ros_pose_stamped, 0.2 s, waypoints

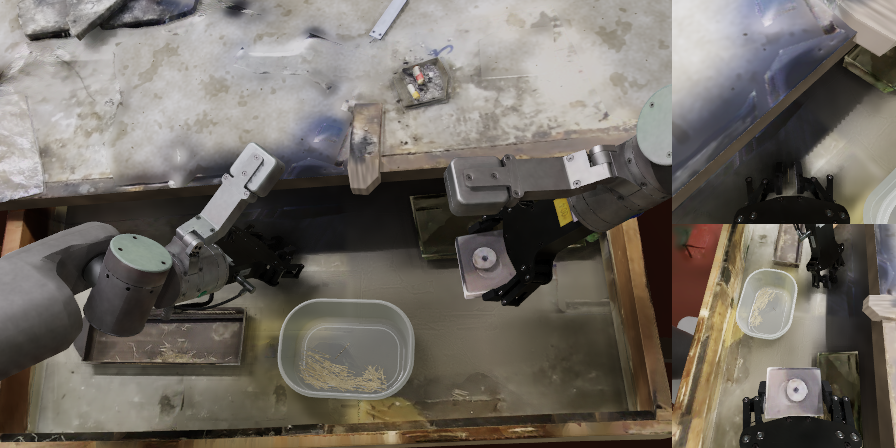R 393 -30 139, -11 59 -80, 98 18 0, 65. L 447 223 21, 45 -35 -82, -61 -79 0, 15. Camera 145 1 845, 37 17 -91, 6 -99 -16
right_pose: {position: {x: 0.3929, y: -0.0302, z: 0.1394}, orientation: {x: -0.608, y: -0.728, z: -0.202, w: 0.244}}
right_gripper: {position: 0.0651}
left_pose: {position: {x: 0.4473, y: 0.2230, z: 0.0211}, orientation: {x: 0.903, y: -0.309, z: 0.283, w: 0.095}}
left_gripper: {position: 0.0148}

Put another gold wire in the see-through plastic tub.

right_pose: {position: {x: 0.3927, y: -0.0303, z: 0.1393}, orientation: {x: -0.608, y: -0.728, z: -0.201, w: 0.244}}
right_gripper: {position: 0.0240}
left_pose: {position: {x: 0.4454, y: 0.2228, z: 0.0176}, orientation: {x: 0.903, y: -0.310, z: 0.282, w: 0.096}}
left_gripper: {position: 0.0136}
